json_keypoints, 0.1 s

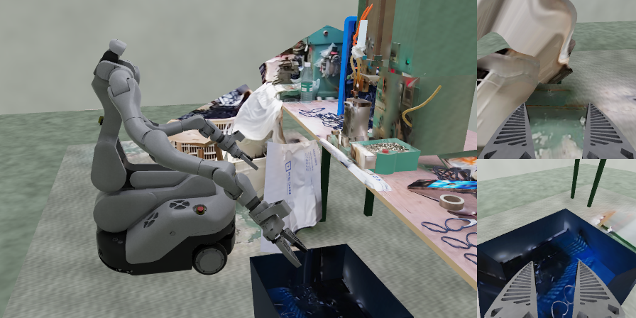R 457 -709 392, 60 -38 -70, -53 -85 -1, 86. L 497 236 389, 75 2 -66, 1 -100 -2, 119. Base. Camera -4 -1977 1246, 17 92 -34, 98 -18 0
{"right": {"points": [384.9, -664.3, 475.9, 485.7, -664.7, 392.0, 429.2, -754.2, 391.4]}, "left": {"points": [406.6, 233.8, 467.8, 497.6, 166.5, 387.7, 496.4, 305.4, 390.2]}, "base": [0.0, 0.0, 0.000]}

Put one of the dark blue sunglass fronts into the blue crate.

{"right": {"points": [378.6, -660.1, 502.5, 480.2, -660.3, 419.3, 422.6, -750.3, 417.8]}, "left": {"points": [406.8, 233.8, 468.0, 497.8, 166.6, 387.8, 496.6, 305.3, 390.3]}, "base": [-0.1, 0.0, 0.000]}
